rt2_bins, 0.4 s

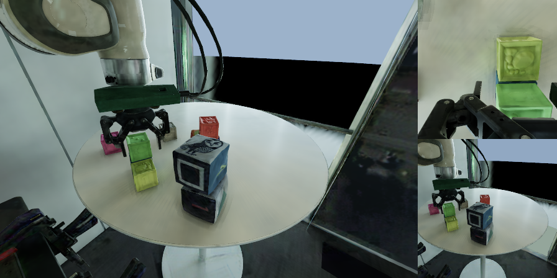R 430 -27 86, -1 1 -100, -89 47 1, 79. Camera 237 -361 324, 72 48 -49, 57 -82 3

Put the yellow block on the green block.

0 122 118 121 127 128 127 23
